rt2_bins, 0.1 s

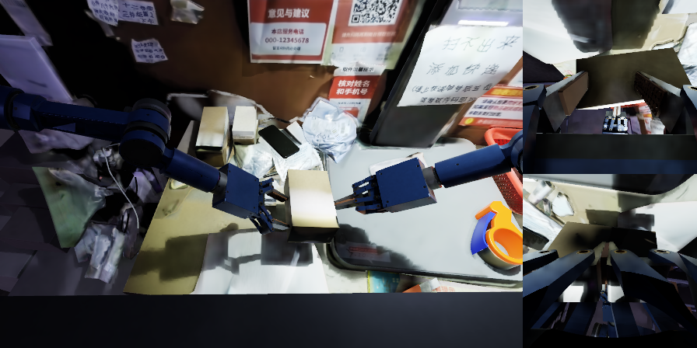R 311 -186 148, 13 68 -72, -99 4 -14, 0. L 296 -56 139, 4 -71 -70, 100 -3 9, 60. Base. Head 0 53. Camera 23 1 648, 60 -1 -80, -1 -100 0

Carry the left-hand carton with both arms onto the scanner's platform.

0 127 124 128 128 128 128 255 127 123 128 128 128 128 53 128 128 128 128 128
